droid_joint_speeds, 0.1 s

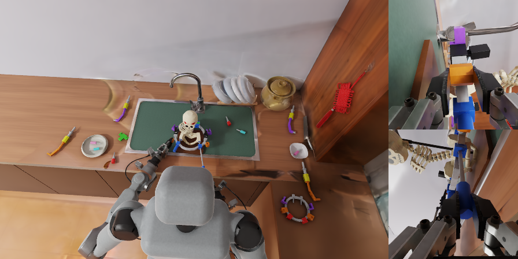R joints -111 70 17 132 82 0 -9, 338 -57 63, 89 46 -5, 3 -17 -98, 16. L joints 77 -55 -17 -113 -119 4 4, 514 140 62, 88 -48 0, 0 0 100, 24. Camera -163 -35 1227, 55 3 -84, 6 -100 0

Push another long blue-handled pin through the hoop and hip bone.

[0.09, 0.02, -0.01, -0.02, 0.01, -0.02, 0.06, 1.00, 0.00, 0.00, 0.00, 0.00, 0.00, 0.00, 0.00, 0.87]
